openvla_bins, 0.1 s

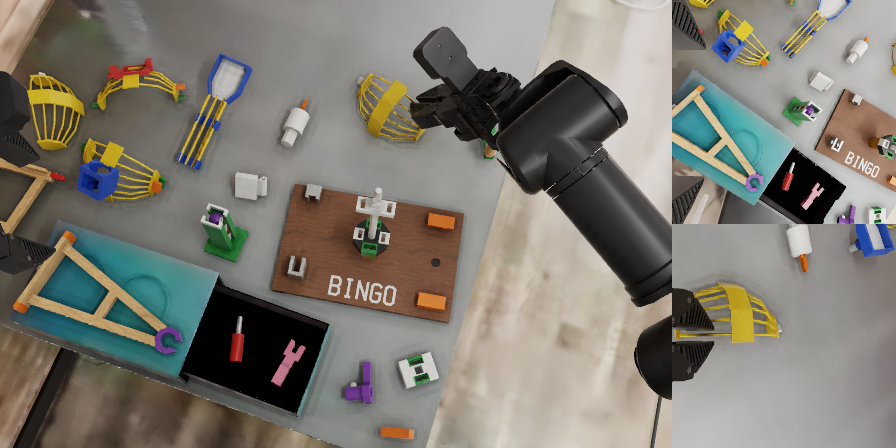R 132 -178 1070, -35 -14 93, 66 -74 13, 10. L -324 -15 791, 25 25 94, 28 91 -32, 108. Camera 1013, 0 -33 -94

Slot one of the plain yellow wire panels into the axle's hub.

128 128 128 128 128 128 22 128 128 128 128 128 128 255
